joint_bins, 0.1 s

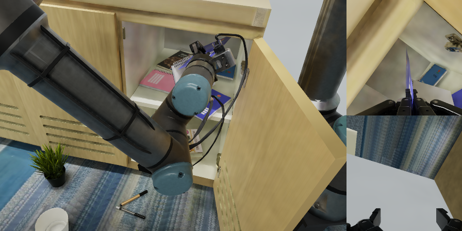R joints 15 -99 91 -91 -64 -71, 364 -852 870, 47 -2 -88, 2 100 -1, 88. L joints -3 -49 98 -200 -19 207, 351 -206 683, 93 -34 -16, -32 -51 -80, 3. Camera -326 -4 1006, 77 -13 -63, -11 -99 6

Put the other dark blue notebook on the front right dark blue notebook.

128 128 128 128 128 128 255 128 129 128 129 127 126 0
